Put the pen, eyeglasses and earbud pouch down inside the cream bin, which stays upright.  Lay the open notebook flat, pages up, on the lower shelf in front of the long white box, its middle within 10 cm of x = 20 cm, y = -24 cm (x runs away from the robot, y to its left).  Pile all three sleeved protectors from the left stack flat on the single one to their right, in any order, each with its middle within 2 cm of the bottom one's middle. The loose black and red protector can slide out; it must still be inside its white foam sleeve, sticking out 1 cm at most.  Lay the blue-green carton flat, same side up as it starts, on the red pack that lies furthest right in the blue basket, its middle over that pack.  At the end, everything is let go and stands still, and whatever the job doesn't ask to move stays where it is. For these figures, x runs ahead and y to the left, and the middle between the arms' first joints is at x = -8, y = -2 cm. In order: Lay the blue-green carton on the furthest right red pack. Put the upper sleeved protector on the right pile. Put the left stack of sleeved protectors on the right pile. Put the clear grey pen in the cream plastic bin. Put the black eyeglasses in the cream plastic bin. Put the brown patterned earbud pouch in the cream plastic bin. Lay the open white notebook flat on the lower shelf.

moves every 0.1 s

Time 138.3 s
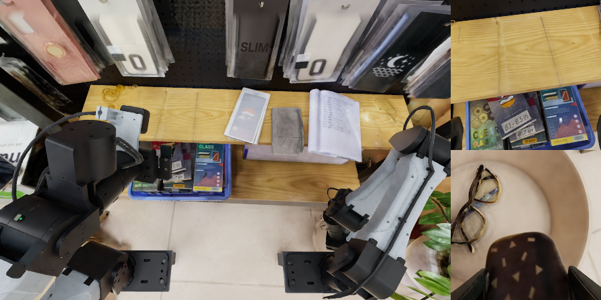C567 R603709251543581461462477411059 L461604303515565574598500481098

R503529461483508502500
R497530452480509505500
R491530451478508508500
R488523456479505509500
R486524461481504509500
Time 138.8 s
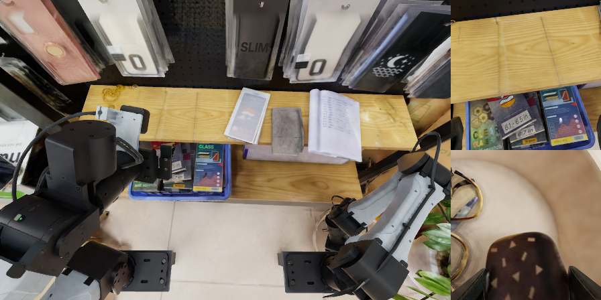C567 R609725244538579452448475418059 L461604303515565574598500481098

R485525463482502508500
R485527466483502508500
R483519467483501508500
R486508476487500507500
R489499483490499506500
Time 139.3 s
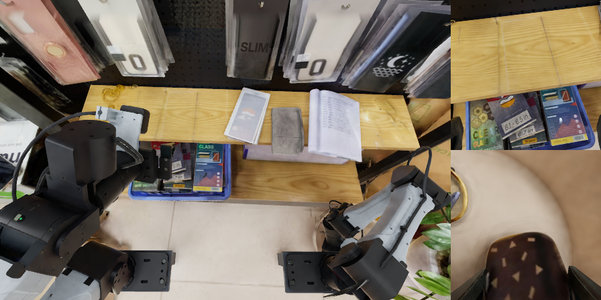C567 R610736242535578449445474421059 L461604303515565574598500481098

R491496487492499506500
R492497490493499505500
R493497492494499505500
R495498495496499504500
R496498496497499504500
R497498498497499503500
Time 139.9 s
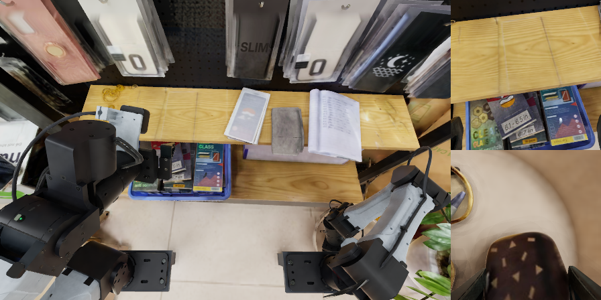C567 R611736243536579451445475420059 L461604303515565574598500481098

R498498499498499503500
R497497498497499504500
R497497496496499504500
R496496495495499504500
R496496494494499504500
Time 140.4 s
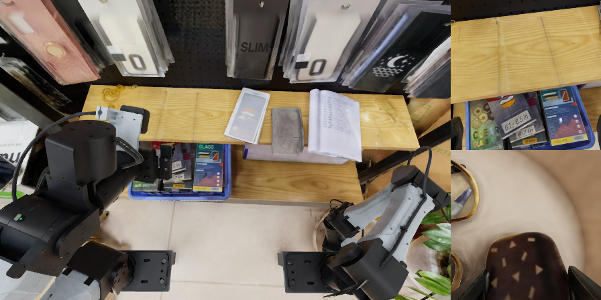C567 R611737244536580453444478420059 L461604303515565574598500481098

R496496494494499504500
R496496494494499504500
R495495493494499504500
R495495493494499504500
R495495493494499504500
R495495493494499504500
R495495493494499504500
R495495493494499504500
R495495493494499504500
